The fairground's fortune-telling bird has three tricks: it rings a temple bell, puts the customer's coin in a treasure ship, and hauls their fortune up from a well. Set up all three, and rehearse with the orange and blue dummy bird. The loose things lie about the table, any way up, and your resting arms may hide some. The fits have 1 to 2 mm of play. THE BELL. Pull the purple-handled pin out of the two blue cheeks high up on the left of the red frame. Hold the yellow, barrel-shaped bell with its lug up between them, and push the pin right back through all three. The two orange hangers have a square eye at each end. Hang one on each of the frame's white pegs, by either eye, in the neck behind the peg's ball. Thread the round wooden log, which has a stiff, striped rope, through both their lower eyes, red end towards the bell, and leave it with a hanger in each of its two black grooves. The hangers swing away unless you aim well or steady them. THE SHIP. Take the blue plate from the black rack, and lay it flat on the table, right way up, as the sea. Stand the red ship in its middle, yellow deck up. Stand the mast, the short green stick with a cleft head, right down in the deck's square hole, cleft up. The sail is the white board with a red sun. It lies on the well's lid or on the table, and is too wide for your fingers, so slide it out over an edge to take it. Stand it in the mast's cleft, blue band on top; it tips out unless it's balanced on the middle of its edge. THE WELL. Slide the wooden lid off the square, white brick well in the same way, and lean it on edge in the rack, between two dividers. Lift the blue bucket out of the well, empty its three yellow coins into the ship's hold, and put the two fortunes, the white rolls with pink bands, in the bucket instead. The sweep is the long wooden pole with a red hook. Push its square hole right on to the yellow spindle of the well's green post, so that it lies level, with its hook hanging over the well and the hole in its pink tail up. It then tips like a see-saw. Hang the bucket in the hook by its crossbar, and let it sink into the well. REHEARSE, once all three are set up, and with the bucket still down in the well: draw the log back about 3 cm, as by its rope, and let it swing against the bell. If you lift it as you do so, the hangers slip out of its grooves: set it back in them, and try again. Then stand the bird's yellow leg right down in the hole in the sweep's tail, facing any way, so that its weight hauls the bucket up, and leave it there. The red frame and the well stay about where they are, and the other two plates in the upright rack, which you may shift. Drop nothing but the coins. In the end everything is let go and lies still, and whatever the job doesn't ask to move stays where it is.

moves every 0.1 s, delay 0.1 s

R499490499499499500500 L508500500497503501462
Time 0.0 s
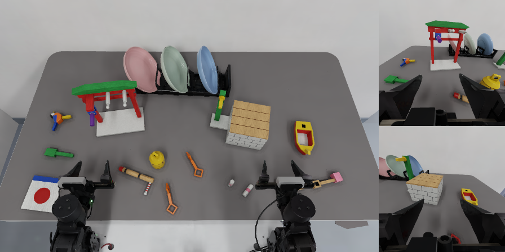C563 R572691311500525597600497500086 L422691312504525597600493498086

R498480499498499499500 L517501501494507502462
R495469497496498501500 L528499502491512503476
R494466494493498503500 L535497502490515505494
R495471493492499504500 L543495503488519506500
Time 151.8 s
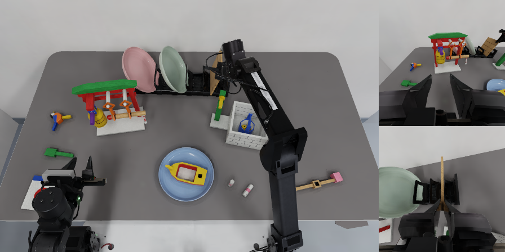C563 R530685398483580558597524495006 L420673310501534594600499500040

R500502500
R500504499
R500506498
R500507498
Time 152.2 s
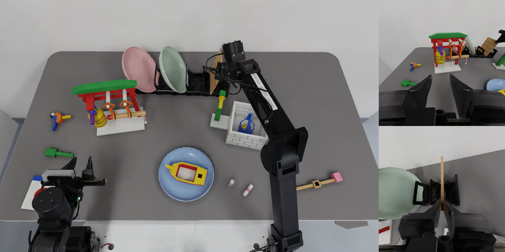C563 R530685398483579559597525495006 L420673310501534594600499500040

R500507498
R500500500500500500494
hold
hold
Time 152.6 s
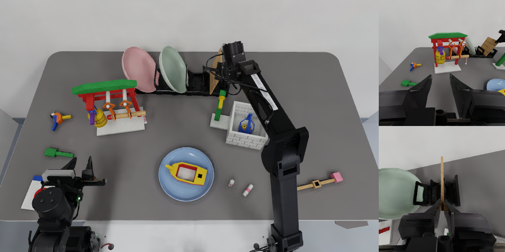C563 R530685398483578560597525496006 L420673310501534594600499500040

hold
R500501499500500500522
R500501500500500500522
R500501500500500500515
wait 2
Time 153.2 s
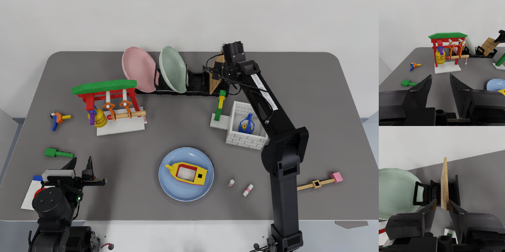C563 R530685398482578560597525496026 L420673310501534594600499500040

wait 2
R500497497
R501495495
R502489492
R502486489
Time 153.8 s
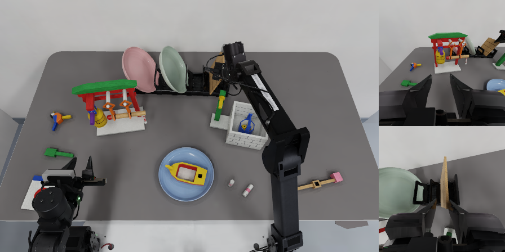C563 R530684397483578560597525496026 L420673310501534594600499500040

R502486489
R502489490
R501495493
R500499496
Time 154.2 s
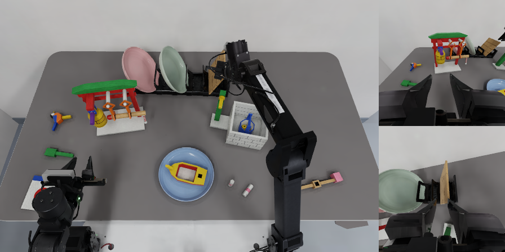C563 R531679394482577561597525496026 L420673310501534594600499500040

R499501497
R499501498
R500501498
hold
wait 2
